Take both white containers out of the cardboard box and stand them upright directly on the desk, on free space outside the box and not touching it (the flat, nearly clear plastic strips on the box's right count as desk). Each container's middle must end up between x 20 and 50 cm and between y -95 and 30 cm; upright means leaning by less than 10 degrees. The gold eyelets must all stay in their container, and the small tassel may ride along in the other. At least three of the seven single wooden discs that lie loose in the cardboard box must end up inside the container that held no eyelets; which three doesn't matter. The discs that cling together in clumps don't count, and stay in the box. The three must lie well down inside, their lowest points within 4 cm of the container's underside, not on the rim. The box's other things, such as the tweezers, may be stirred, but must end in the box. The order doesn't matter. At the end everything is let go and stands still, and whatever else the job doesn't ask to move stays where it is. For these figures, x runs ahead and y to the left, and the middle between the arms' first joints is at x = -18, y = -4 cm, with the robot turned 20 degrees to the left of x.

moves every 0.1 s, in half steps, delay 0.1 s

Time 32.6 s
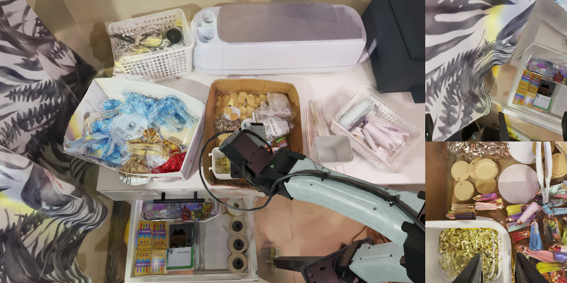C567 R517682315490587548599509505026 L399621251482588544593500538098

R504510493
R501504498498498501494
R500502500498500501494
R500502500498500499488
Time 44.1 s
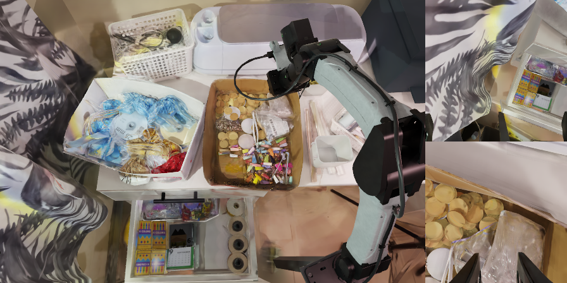C567 R540674365485594531595505531029 L399621251482588544593500538098

R445468468506496494505
R447468469506498494505
R435468465504496493500
R449468470504496495500
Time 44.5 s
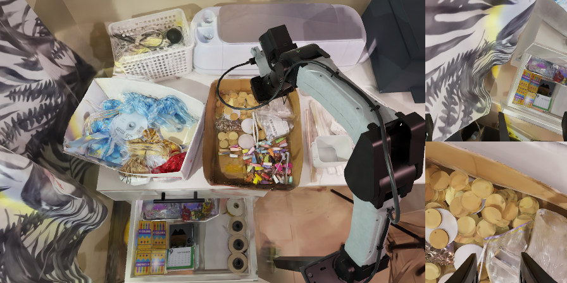C567 R529674360484594530593504537033 L399621251482588544593500538098

R448482472502494492500
R452496473500494492500
R450506472499492489500
R458510474499494489500
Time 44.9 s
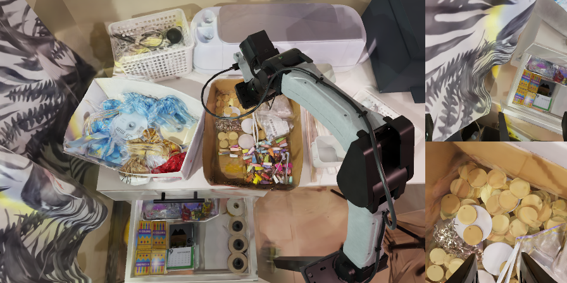C567 R519674356483594529590503543033 L399621251482588544593500538098

R475524480497496489500
R493528489499498491500
R500530494499500491500
R497532495500498492500
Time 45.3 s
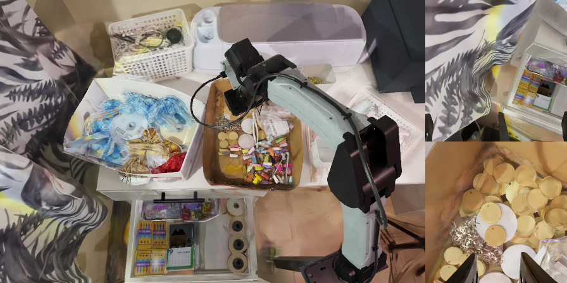C567 R513677353483595527588503548033 L399621251482588544593500538098

R498534493500498492500
R496530493500498492500
R498526493500498492500
R499524496502496492500
